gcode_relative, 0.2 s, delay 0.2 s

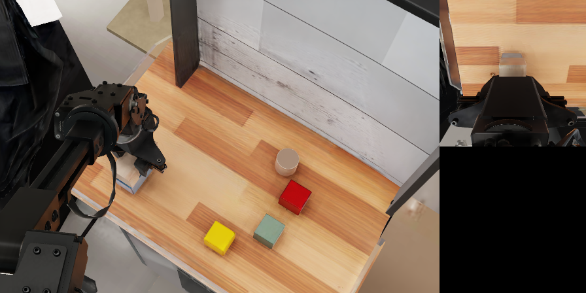R 246 113 55, 1 -1 -100, -2 -100 1, 29. Camera 79 -120 773, 31 19 -93, 54 -84 0

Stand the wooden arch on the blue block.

G91 G1 X-0.2 Y1.9 Z0.4 A0.4 B0.5 C0.4 S42.5
